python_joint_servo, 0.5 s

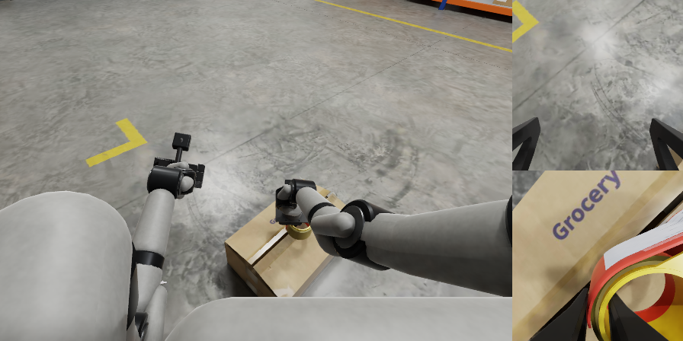R joints -16 -24 18 -38 -15 43 11, 536 -60 283, 26 -1 -97, -4 -100 0, 17. L joints 6 15 1 -110 0 51 -2, 597 275 460, 75 11 -65, -3 -98 -20, 89. Torso joints 284. Base. Camera 66 61 1016, 69 -1 -72, 0 -100 1
right.servo_j([-0.286, -0.425, 0.309, -0.664, -0.270, 0.749, 0.187])
right.gripper.move(0.017)
left.servo_j([0.100, 0.268, 0.024, -1.920, 0.001, 0.893, -0.043])
left.gripper.move(0.089)
torso.move(0.284)
base.move(0.000, 0.000, 0.000)

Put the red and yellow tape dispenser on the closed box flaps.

right.servo_j([-0.298, -0.457, 0.314, -0.664, -0.272, 0.767, 0.215])
right.gripper.move(0.000)
left.servo_j([0.091, 0.278, 0.024, -1.977, 0.015, 0.952, -0.043])
torso.move(0.267)
